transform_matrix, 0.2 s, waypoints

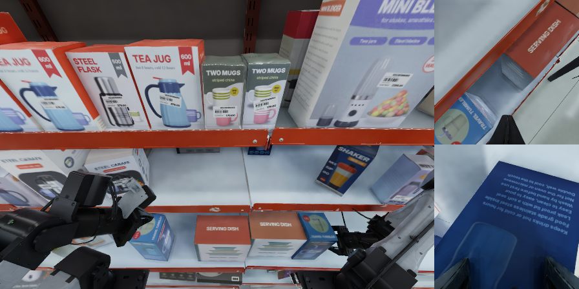R 197 -443 122, 33 56 -76, -92 -1 -40, 56. L 138 213 431, 43 -48 -77, -72 -69 2, 0. Camera -76 12 883, 77 1 -64, 1 -100 -1
right matrix: 0.236 -0.916 0.326 0.197 -0.827 -0.013 0.562 -0.443 -0.510 -0.402 -0.760 0.122; gripper: 0.056
left matrix: 0.541 -0.724 0.428 0.138 -0.547 -0.690 -0.475 0.213 0.639 0.023 -0.769 0.431; gripper: 0.000

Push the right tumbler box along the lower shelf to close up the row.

right matrix: 0.224 -0.926 0.303 0.186 -0.773 0.020 0.634 -0.389 -0.594 -0.376 -0.712 0.133
left matrix: 0.532 -0.728 0.432 0.137 -0.552 -0.685 -0.475 0.213 0.642 0.014 -0.766 0.432
